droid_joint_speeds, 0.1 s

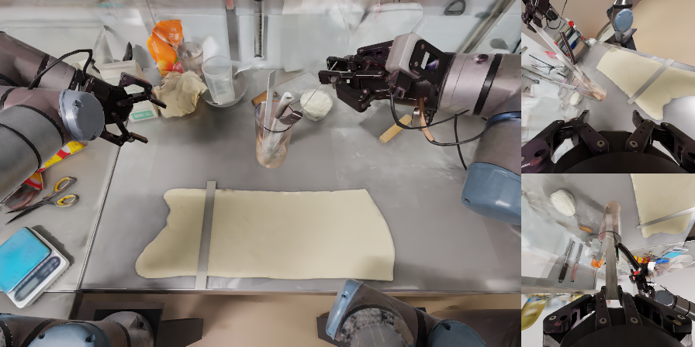R joints 65 -120 128 -120 -23 -72, 441 -117 424, 53 77 -35, -84 53 -10, 28. L joints 85 -92 116 -121 -134 -48, 460 242 251, 5 -69 -72, -65 53 -55, 87. Camera 74 5 753, 46 -1 -89, 0 -100 1

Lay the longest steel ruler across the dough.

[-0.06, -0.07, -0.15, 0.37, 0.02, -0.16, 1.00, 0.00, 0.00, 0.00, 0.00, 0.00, 0.00, 0.00]
